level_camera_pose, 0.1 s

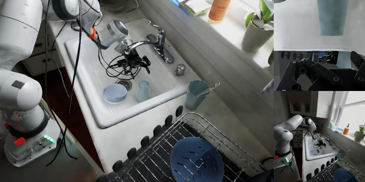R 26 757 633, 41 21 -89, 91 1 42, 88. Camera 932, 0 82 58, 100 0 0
R507689408541521411591501542088

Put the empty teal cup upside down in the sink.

R506689408541520411591501542088
